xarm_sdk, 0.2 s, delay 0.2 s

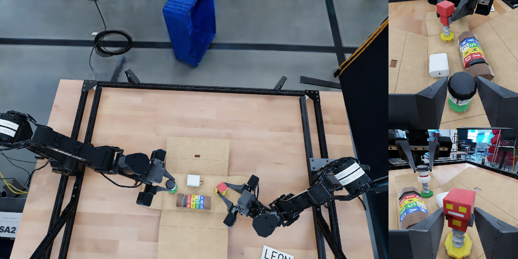R -60 -92 73, 52 83 -19, 85 -52 4, 34. L -53 91 83, -15 -79 -59, -98 19 1, 34. Camera -224 7 992, 38 1 -92, 5 -100 1
right.set_servo_cartesian([-60.4, -91.5, 73.2, 168.9, -78.5, 69.3])
right.set_gripper_position(362)
left.set_servo_cartesian([-53.3, 91.5, 82.9, 179.3, -53.8, -100.2])
left.set_gripper_position(364)

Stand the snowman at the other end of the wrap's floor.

right.set_servo_cartesian([-60.7, -91.7, 65.0, 170.7, -78.6, 67.4])
right.set_gripper_position(4)
left.set_servo_cartesian([-53.3, 91.3, 82.9, 179.4, -53.8, -100.3])
left.set_gripper_position(0)
